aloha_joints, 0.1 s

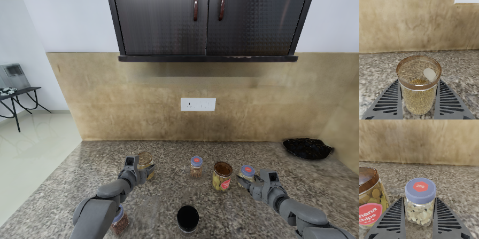R joints -99 -8 12 -123 7 -35 13, 386 -301 59, 86 8 -51, 9 -100 0, 74. L joints 90 6 0 -122 -5 43 -2, 442 218 80, 86 -8 -50, -9 -100 0, 90. Base. Camera -106 28 675, 87 1 -50, 1 -100 0
[1.564, 0.111, 0.005, -2.136, -0.086, 0.746, -0.034, 0.75, -1.735, -0.144, 0.210, -2.141, 0.117, -0.604, 0.224, 0.62, 0.000, 0.000, 0.000]

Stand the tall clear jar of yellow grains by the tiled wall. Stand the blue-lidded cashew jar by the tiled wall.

[1.533, 0.111, -0.003, -2.201, -0.086, 0.840, -0.034, 0.67, -1.719, -0.145, 0.215, -2.221, 0.124, -0.694, 0.215, 0.55, 0.000, 0.000, 0.000]
